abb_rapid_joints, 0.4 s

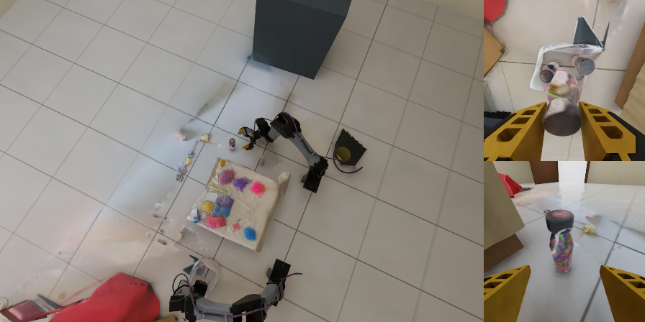R joints -23 159 71 54 -55 -28, 491 -366 -123, 75 58 -32, 61 -79 -1, 92. L joints 27 116 83 -53 1 25, 348 488 33, 7 2 -100, 5 -100 -2, 39. Camera 292 104 1285, 10 -24 -97, -92 -40 1
T_ROB_R: MoveAbsJ [-22.7,158.5,70.8,53.7,-55.4,-28.4], vmax, fine, tool0;
T_ROB_R: g_MoveTo 91.9;
T_ROB_L: MoveAbsJ [27.1,116.3,83.5,-53.2,0.5,24.5], vmax, fine, tool0;
T_ROB_L: g_MoveTo 38.6;

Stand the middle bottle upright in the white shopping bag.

T_ROB_R: MoveAbsJ [-20.9,163.1,74.0,59.4,-55.7,-23.8], vmax, fine, tool0;
T_ROB_R: g_MoveTo 93.0;
T_ROB_L: MoveAbsJ [26.4,118.6,84.1,-54.1,0.9,24.3], vmax, fine, tool0;
T_ROB_L: g_MoveTo 0.0;
